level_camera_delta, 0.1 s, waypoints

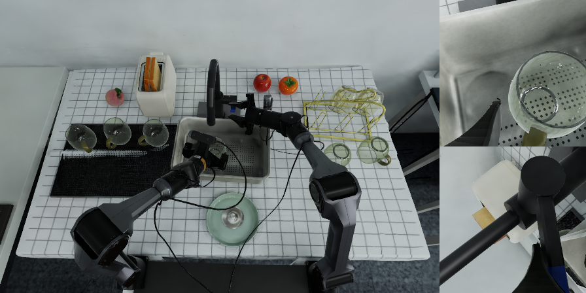R 27 775 504, -79 38 48, 1 79 -61, 39. L -53 822 369, 24 74 64, 94 0 -35, 99. Camera 937, -2 91 42, 100 2 0

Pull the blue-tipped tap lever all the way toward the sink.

R495504491500497499499 L500501500500500500501
